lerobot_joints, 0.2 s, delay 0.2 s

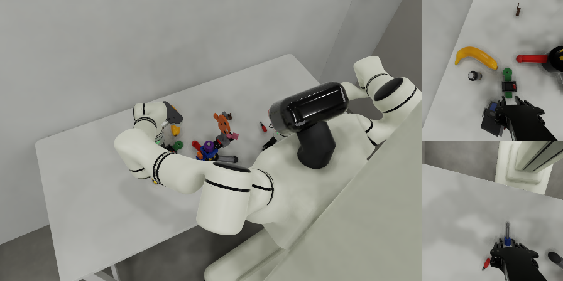R joints 40 88 -157 -102 33 64 -108, 277 -167 15, 24 4 -97, -16 99 0, 29. L joints -54 -94 134 45 107 57 230, 441 218 49, 17 -7 -98, -95 -28 -15, 33. Camera -176 348 1035, 48 -27 -83, -49 -87 0
{"right_j1.pos": 40.1, "right_j2.pos": 88.3, "right_j3.pos": -156.8, "right_j4.pos": -102.4, "right_j5.pos": 32.8, "right_j6.pos": 64.0, "right_j7.pos": -108.2, "right_grip.pos": 48, "left_j1.pos": -54.0, "left_j2.pos": -93.6, "left_j3.pos": 134.1, "left_j4.pos": 45.1, "left_j5.pos": 107.2, "left_j6.pos": 57.3, "left_j7.pos": 229.9, "left_grip.pos": 55}

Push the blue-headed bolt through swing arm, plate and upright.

{"right_j1.pos": 40.1, "right_j2.pos": 88.3, "right_j3.pos": -156.8, "right_j4.pos": -102.4, "right_j5.pos": 32.7, "right_j6.pos": 64.0, "right_j7.pos": -108.2, "right_grip.pos": 0, "left_j1.pos": -54.0, "left_j2.pos": -93.6, "left_j3.pos": 134.1, "left_j4.pos": 45.1, "left_j5.pos": 107.2, "left_j6.pos": 57.3, "left_j7.pos": 229.9, "left_grip.pos": 55}
